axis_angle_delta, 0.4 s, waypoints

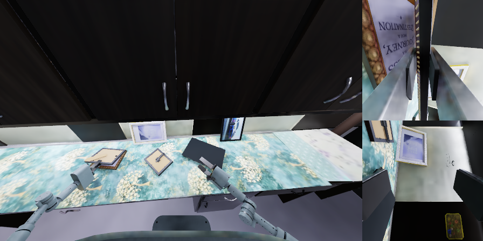R 460 -133 200, 71 71 0, 0 0 100, 88. L 534 663 73, 95 -9 -30, 30 -2 95, 14. Base. Camera 120 1 857, 77 0 -64, 0 -100 0

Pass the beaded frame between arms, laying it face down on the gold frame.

right position: 0.0 0.0 0.0; rotation: 0.85 -0.52 -0.10 0.1
left position: 0.5 0.1 -0.1; rotation: 0.51 0.86 0.03 1.1; gripper: 3.0
base: 0.0 0.0 0.0
